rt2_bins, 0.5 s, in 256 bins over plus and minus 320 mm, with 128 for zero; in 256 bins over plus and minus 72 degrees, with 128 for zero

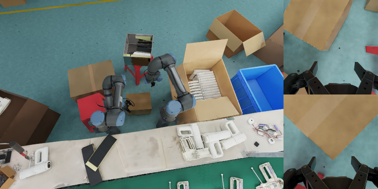R -263 -113 266, -10 13 -99, 76 65 1, 87. L -548 237 343, 19 -22 -96, -91 -42 -8, 88. Camera 324 -2 2049, -40 6 -92, 14 99 0

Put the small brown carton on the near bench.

0 128 128 128 128 128 128 0 152 125 103 129 119 150 0
